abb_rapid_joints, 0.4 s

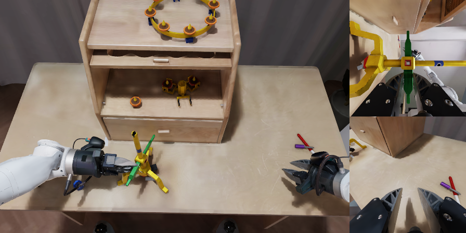R joints -2 2 -36 -92 65 3 30, 389 -396 72, 53 44 -72, 59 -81 -6, 35. L joints 34 -44 11 -64 -109 45 -70, 370 72 131, -8 -100 -1, 1 -1 100, 20. Camera 94 -45 861, 52 -1 -85, -1 -100 0
T_ROB_R: MoveAbsJ [-1.9,2.3,-35.8,-91.8,65.3,3.0,30.2], vmax, fine, tool0;
T_ROB_R: g_MoveTo 35.3;
T_ROB_L: MoveAbsJ [34.0,-43.7,11.0,-63.9,-108.8,44.8,-70.1], vmax, fine, tool0;
T_ROB_L: g_MoveTo 19.6;

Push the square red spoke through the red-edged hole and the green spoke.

T_ROB_R: MoveAbsJ [-1.2,1.6,-34.8,-85.8,64.5,6.7,32.6], vmax, fine, tool0;
T_ROB_R: g_MoveTo 36.3;
T_ROB_L: g_MoveTo 0.0;
